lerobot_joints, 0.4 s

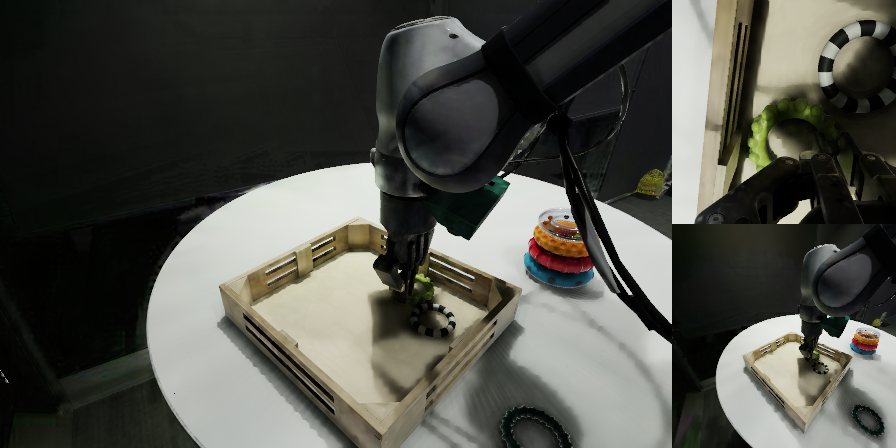R joints 29 35 -7 -100 5 134 -2, 611 260 20, -1 0 -100, -39 92 0, 14. Camera 281 549 376, 77 -42 -49, -50 -86 -4
{"j1.pos": 29.1, "j2.pos": 34.7, "j3.pos": -7.0, "j4.pos": -100.5, "j5.pos": 4.5, "j6.pos": 134.1, "j7.pos": -2.1, "grip.pos": 16}

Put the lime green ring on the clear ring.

{"j1.pos": 29.3, "j2.pos": 34.2, "j3.pos": -7.3, "j4.pos": -101.2, "j5.pos": 4.3, "j6.pos": 134.6, "j7.pos": -1.8, "grip.pos": 0}
